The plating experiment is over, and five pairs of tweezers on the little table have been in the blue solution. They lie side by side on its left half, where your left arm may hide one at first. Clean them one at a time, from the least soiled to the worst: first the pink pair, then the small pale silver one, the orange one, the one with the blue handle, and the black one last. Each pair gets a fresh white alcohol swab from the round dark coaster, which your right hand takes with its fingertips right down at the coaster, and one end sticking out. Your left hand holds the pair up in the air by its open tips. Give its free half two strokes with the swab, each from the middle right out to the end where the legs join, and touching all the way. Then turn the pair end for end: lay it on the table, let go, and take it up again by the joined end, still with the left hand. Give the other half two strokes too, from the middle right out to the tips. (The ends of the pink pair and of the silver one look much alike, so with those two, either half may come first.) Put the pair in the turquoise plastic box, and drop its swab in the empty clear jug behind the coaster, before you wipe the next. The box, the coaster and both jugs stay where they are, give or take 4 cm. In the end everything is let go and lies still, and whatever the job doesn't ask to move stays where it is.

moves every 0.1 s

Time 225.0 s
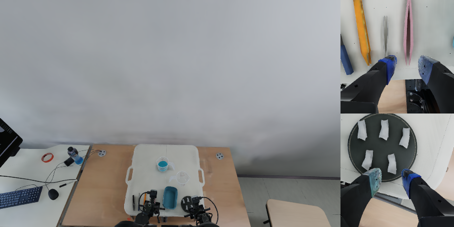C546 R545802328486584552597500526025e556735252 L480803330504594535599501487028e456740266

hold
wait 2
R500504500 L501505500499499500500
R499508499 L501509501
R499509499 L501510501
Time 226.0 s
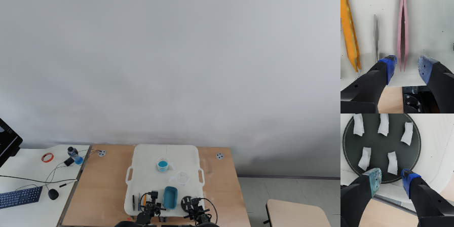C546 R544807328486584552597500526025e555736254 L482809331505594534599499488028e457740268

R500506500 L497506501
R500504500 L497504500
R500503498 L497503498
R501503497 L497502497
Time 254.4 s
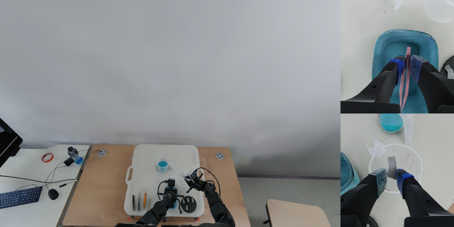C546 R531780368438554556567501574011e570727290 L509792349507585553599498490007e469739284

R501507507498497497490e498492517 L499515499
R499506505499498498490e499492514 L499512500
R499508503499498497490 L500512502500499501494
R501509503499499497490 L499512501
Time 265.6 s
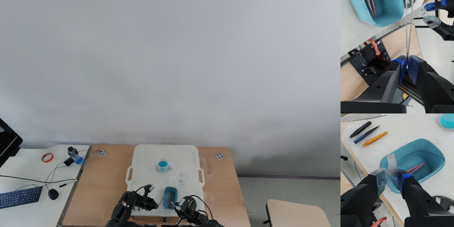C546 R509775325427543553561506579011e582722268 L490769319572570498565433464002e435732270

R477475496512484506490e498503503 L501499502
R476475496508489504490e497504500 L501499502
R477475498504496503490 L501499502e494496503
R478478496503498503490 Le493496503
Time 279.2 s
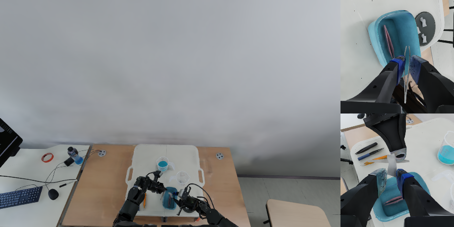C546 R507764335418534545548500588011e581723274 L500776345561579507575445464006e449734291

R493502505 L512482504497503491494
R494504505 L512482507498502491494
R495505503 L509486505498502493494e495493511
R497504503 L506489504499502495494e493493510
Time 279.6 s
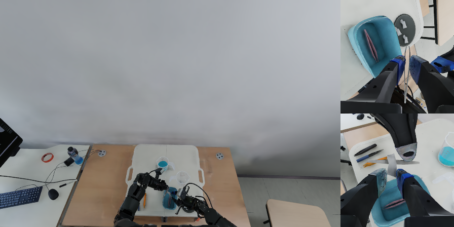C546 R504765336418534545548500588011e579725275 L505769346571570500565433465006e450733295

R496504503 L501496502
R495505504
R494506503
R496504503
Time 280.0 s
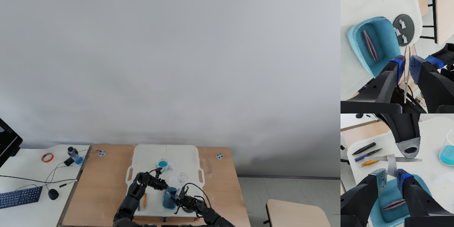C546 R503767337418534545548500588011e577726276 L505769346572570499565433464006e449732296

R496504502
R496504503
R496504503
R497502502 Le495497502
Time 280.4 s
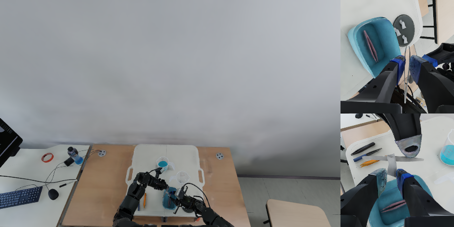C546 R502769338418534546549500587011e576727276 L505769346572570499565433464006e449732296

R498501501 Le496497502
hold
hold
hold
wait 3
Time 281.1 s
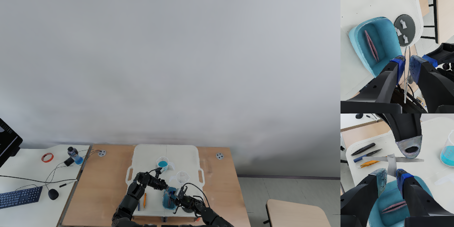C546 R502769338418534545548500588011e575727276 L505769346571570499565433464006e447731297

hold
hold
R496501495
R492503490
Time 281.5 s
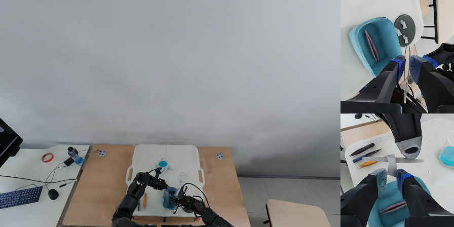C546 R501769338418533547549499587011e575728276 L504769346571570500565433464006e447731297

R490503485
R489504479
R488504477
R488504476 L501499501
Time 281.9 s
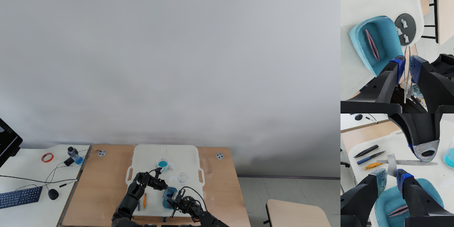C546 R498769334418532548550498587011e575728274 L504770346571570499566433464006e447731297

R489504476497499500490 L501499501
R489504476497499500490
R497498480 L501498501
R504493484
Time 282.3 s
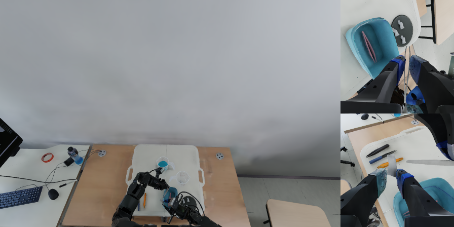C546 R494769325417533546548500588011e575728271 L506768346572569499564432464006e448731297

R515491506 L497503500
R520494522 L497503500
R521497532 L497502500
R520498533 L498502500
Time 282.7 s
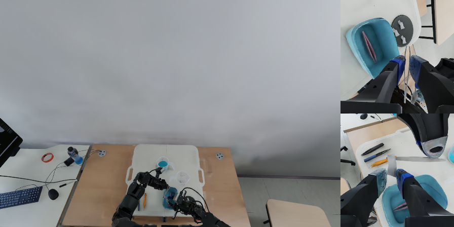C546 R500767331417534545548501588011e577726273 L506768346572569499564432464006e448731297

R513501525
R505503517
R497506508
R492506505
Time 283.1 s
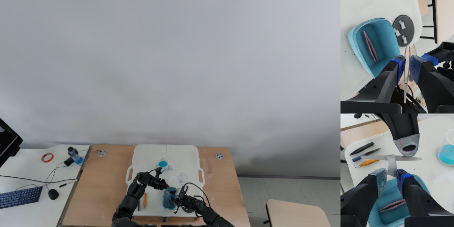C546 R503769339418534546549500587011e576727276 L505769346571570499565433464006e448731297

R491505495
R490502487 L501499499
R490502482 L502498499
R489503478 L502498499
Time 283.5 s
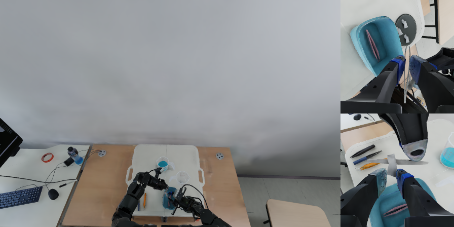C546 R499769336418532548550498586011e575728275 L504770346571571499566434464006e447731297

R489504478 L502498499
R489504477e497504486 L502499500
R489504476e496504486
R489504476
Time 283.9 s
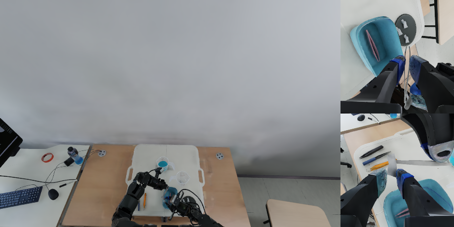C546 R495769329418532547550499587011e574729271 L504769346571570499565433464006e447731297

R498499481
R505492485
R515494502499501499490 L498507500503496508494
R520500514498502498490 L500511500506492513494
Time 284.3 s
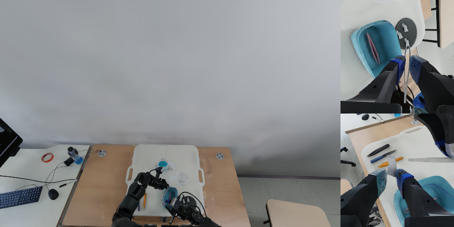C546 R497768326418534546549501587011e576727269 L505769348568573505570438465006e448732296

R525505522498502496490 L504511496507492513494
R528505527499502496490 L504511496506493513494
R525504524499502496490 L504508497504495510494
R525504524499503496490 L505507497504495509494
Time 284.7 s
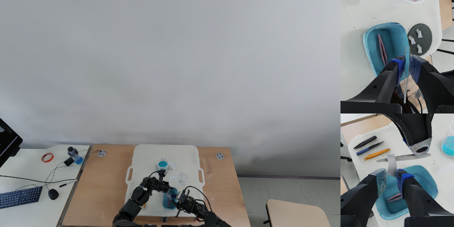C546 R505770333420538547551501586011e578726272 L507773347555582516581451468006e448733294

R526504525499503497490 L503509498506493512494
R525504523499503497490 L504508497505495510494
R525503524499502496490 L505508497504495509494
R526504526498502496490 L502510499505493511494
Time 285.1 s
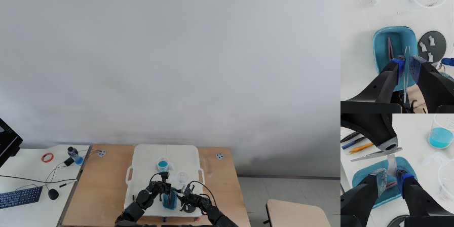C546 R513772341423542547553502585011e578725276 L507776348540587528591467474006e451735292

R525502525499503497490 L504508496504495510494
R525502524499503497490 L504508496504495510494
R526503525498502497490 L502509498505493512494
R523502525499503498490 L503508498504495510494
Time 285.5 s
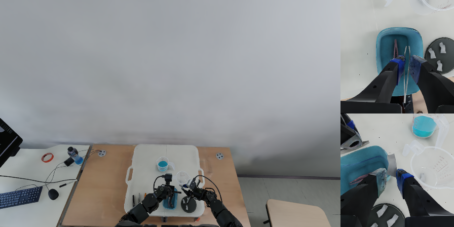C546 R525775352427549548556501583011e578723282 L509779347522589539597484482006e456736292

R522501525500503498490 L502509498504495510494e522506490
R523503525499502498490e498493521 L500510500506493512494e527508485
R522502523499503497490e499491521 L503511494502493508494
R515506523498503496490 L501523495500496505494
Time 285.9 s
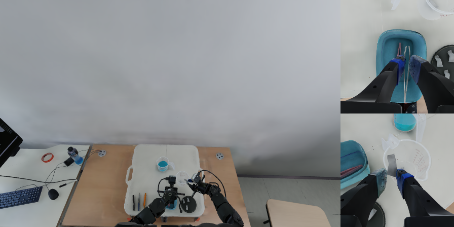C546 R534776361431552551559500580011e577722289 L510782348508588548599497488006e465738288

R509511524498502497490 L500534498500498503494
R506512524498502497490 L497539496498499502494e517503486
R503506515499502498490 L498525496e513502489
R496505509499502499490 L497520496
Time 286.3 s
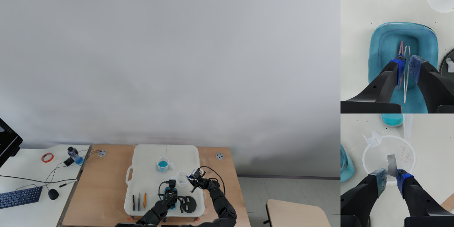C546 R536780368434556551562500579011e572722296 L510793347506588547599499490006e470739285

R491508505e494498510 L497519499
R488508504499501499490e494497510 L496521497
R492507503 L497518497
R494505503 L497515498
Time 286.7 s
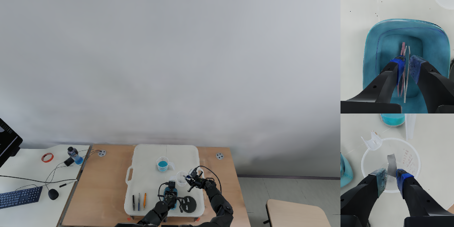C546 R532783370436557551562500578011e569722299 L509799347506588547599499490006e471738284

R495504502499501499490 L498511498
R496503503 L497509499
R495502503 L498509500
R495502502 L498509500
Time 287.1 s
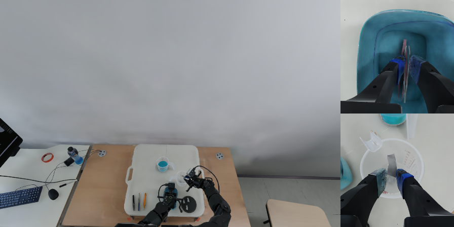C546 R530785370437558551563501578011e567723300 L509803346505588546599499490006e473738284

R496503502 L498508501
R498502502 L499504502
L498502501
L499500502
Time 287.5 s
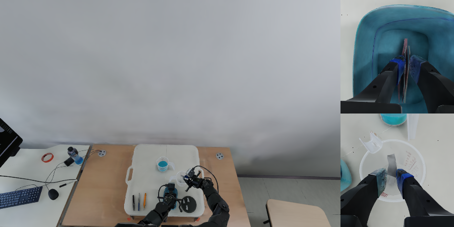C546 R529786371437558551563501578011e565723301 L509805346505589546600499490006e473738285

L499500502
hold
hold
hold
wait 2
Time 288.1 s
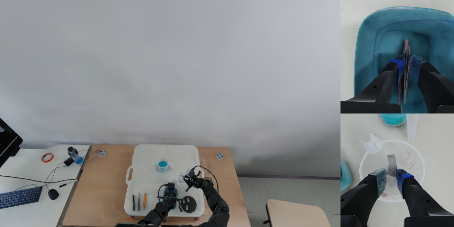C546 R529786371437558551563501578011e565723301 L509805347505589546600499490006e473738285

R500500500500501499514 L500500500500500501522
R500500500500501499514 L500500500500500500522
R499500499500500500511 L500500500500500500516
R502501499
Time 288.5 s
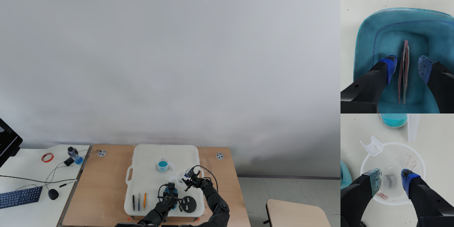C546 R528785371437558551563500578024e565723301 L509805347505588546600500490027e473738285

hold
hold
hold
hold
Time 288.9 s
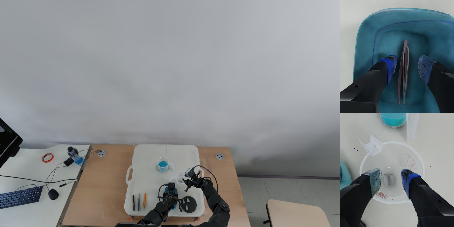C546 R529785371437558551563500578024e566723300 L509805347505588546599500490028e473738285

hold
R507497490498504499500 L500486499
R513493481496508498500 L500473500
R515495473495510498500 L498464501
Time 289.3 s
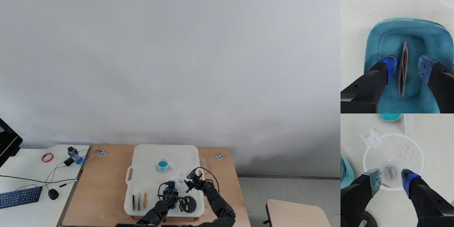C546 R532784367443561555570501572024e572723294 L509797347505589546600500490028e470738285

R510497471495510498500 L495465497
R507498470495509498500 L493466496
R505499472495510498500 L483477493500500499500
R503502474495511498500 L472488489499499500500e483504479
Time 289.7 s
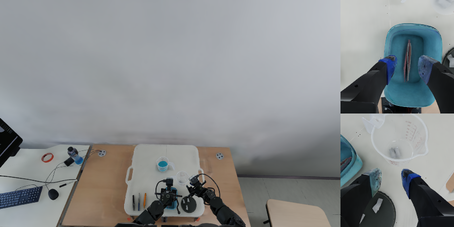C546 R536783357455567559581503559024e580721284 L504786346505588547599499490028e463739283

R501503475495510498500 L466496485497498501500e486504474
R500504476495509498500 L467500484497497499500
R500504477495510498500 L464501486498498500500
R499505476495510498500 L463504485497498501500
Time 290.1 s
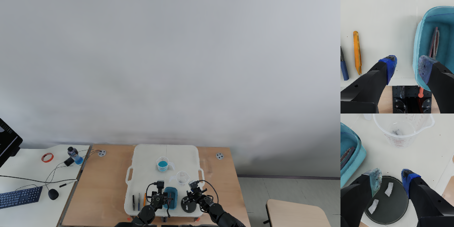C546 R537785348466572560589503546024e582721278 L490786340504590544600500493028e455740275

R499508479495510498500 L464504485497498500500e487498475
R499511482495510498500 L464504485497498500500e490498474
R499511484495511498500 L463504484497498500500
R496514487494511499500 L464509485497498501500
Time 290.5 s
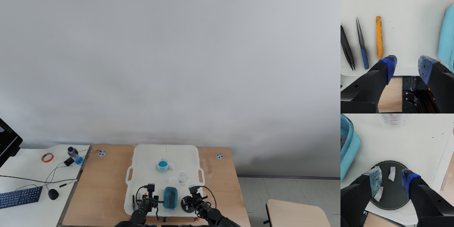C546 R539788342478577560595502532024e581722275 L478787335504592540600499494028e450739268

R495518490494511499500 L466514486497498501500
R496518493495510498500 L470516487497498501500
R498512495497506499500 L479511491498498502500
R498511497498504499500 L490514494
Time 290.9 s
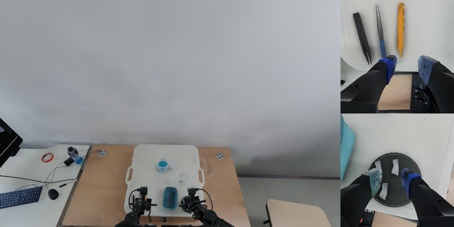C546 R538794340487581557598502519024e577726275 L467791332501593538600500497028e445737263

R500512498497505499500 L496517497498499500500
R498512499497505499500e488511496 L497519495497499500500
R498509500498504499500e488510496 L497515498
R498508500499504500500 L498512499499499500500
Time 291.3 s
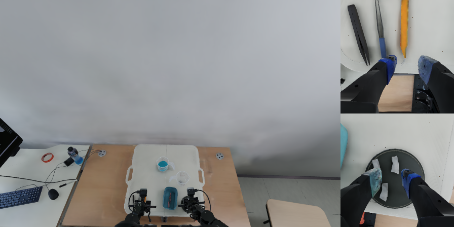C546 R538798339492583555599501512024e573729274 L465798330500593536600501497028e446737263

R500507499499503499500 L499509500
R500506500499502499500 L499507501
R499506500499502500500 L499507501
R499505501499502500500 L499508500499500500500
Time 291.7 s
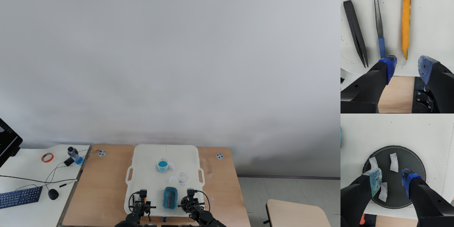C546 R538800339495584554600500509024e572730274 L465801330500594535600501498028e447737264

R499504501499502500500 L499507500
R499503501e493505496 L499504501
R499501501e494504496
R498501499
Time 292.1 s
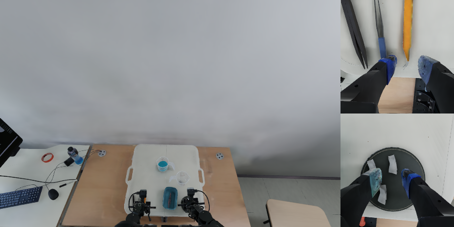C546 R538801339497584554600500507024e570732274 L465803330500594534600501498028e447738264

R497502498
R497501500
R498501500
hold
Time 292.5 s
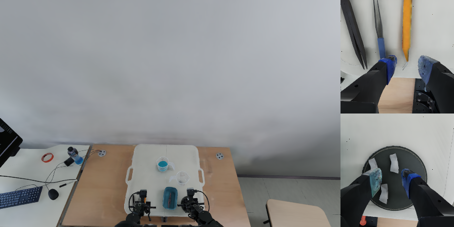C546 R538801339496585553600500507024e570732274 L465803330500594534600501498028e447738264

hold
hold
R500507500500498500500 L499503502
R500512500500496499500 L499506503
R501512499500497499500 L498506503499499500500
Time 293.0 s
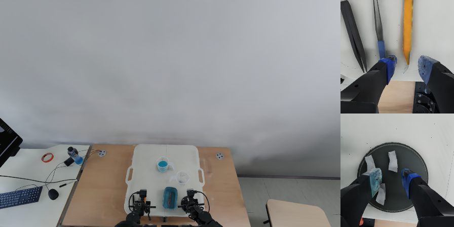C546 R538805338495585552600500510024e569732274 L465804331500594534600500498028e448738265

R500507500 L499504502
R500505501 L499505501
R499506501 L500507500
R499506502 L500508499
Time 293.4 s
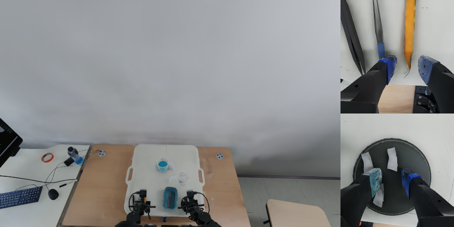C546 R538807338495585553599500511024e568733274 L464807332500594534600501499028e448738266

R499503502 L500507500
L500508499
L500506499
L501503499
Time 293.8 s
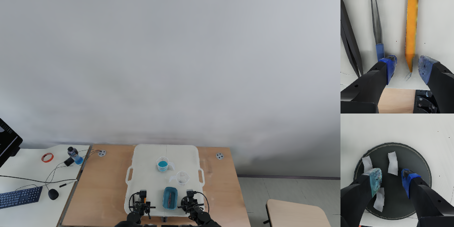C546 R538807339494584554599500511024e567733274 L464809332500594534600501499028e449738267

hold
hold
hold
hold
R501500499500499500475 L500501499500500500472
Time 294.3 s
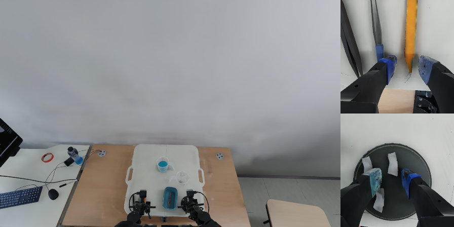C546 R538807339494584554599499511018e567733274 L464809332500594534600500499021e449738267

R501500499500499500475 L500502499500500500472
R500500500500500500488 L499502499500500500486
R500500500500500500489 L499502498500500500489
R498491499501498501489 L501491497499501499489
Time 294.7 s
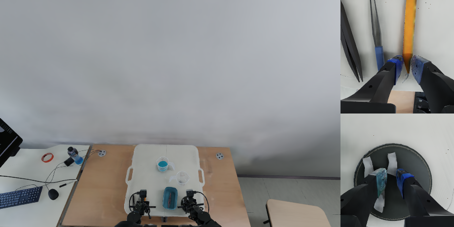C546 R538807339494584553599500512011e568733274 L465809332501594535600500499011e449738267

R496481498502497501490 L504480496498502497489
R489475497507491504490 L510471496499506491490
R484474496510487506490 L514468494498509486490
R481476491509485506490 L516468491497510485490
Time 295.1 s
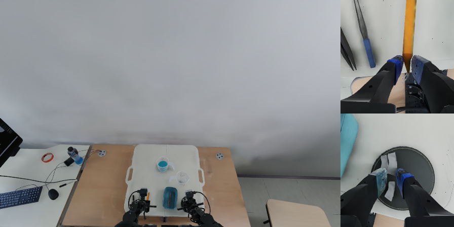C546 R533799337482580558597504525011e573730271 L471798330519594530598484490011e445737265

R478475491510485507490 L518469492497510486490
R478476491510485507490 L518471491497510486490
R479478491509485507490 L517471492497510485490
R480478492510485507490 L516472492497510485490
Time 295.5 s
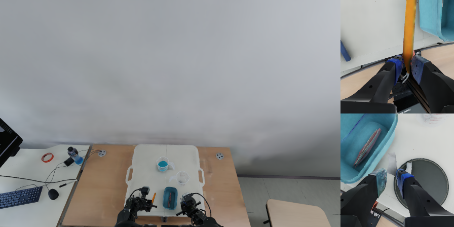C546 R525790333462569562589508545011e577726269 L479786325543588519589461477011e441735265

R480478492510485507490 L516472493497510485490
R480479491510485506490 L517472494498510485490
R479478491510485507490 L517471495498510486490
R479478491510485507490 L517471494498510486490e485493512
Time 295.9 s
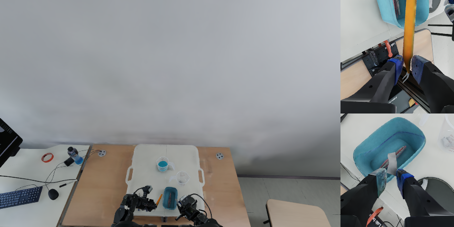C546 R516782330444556561576507564011e580724268 L488775321564576506574440469011e439735267

R480478491510485507490 L517471495498510485490e483492513
R479477492510485507490 L507485496499507493490
R479476492510485507490 L502496499500503499490
R478474493510485507490e500500500 L499501498
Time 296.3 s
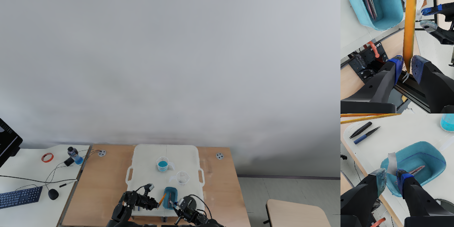C546 R508775325427544552560505580011e581722269 L491768321572569500565433464011e436733270

R478474493510486507490e499501500
R478472494508492506490 Le491495503
R477474492504495504490 Le490494503
R478476492503496503490
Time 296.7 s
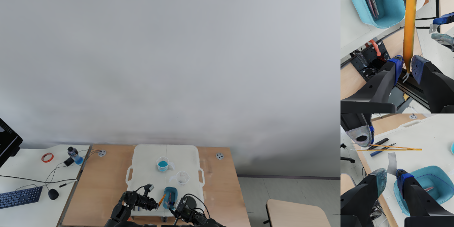C546 R500766322419536547550501586011e581723269 L490769320571570500565434463011e434732270

R485482495503498503490
R488494501502499502490
R490503504
R492504504
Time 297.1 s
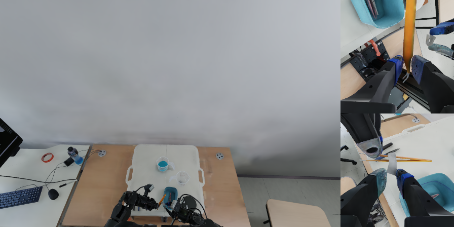C546 R496766321418535546549501587011e579724269 L491769320571570499565433464011e434732270

R494502504
R494502504
R494502504
R495500503
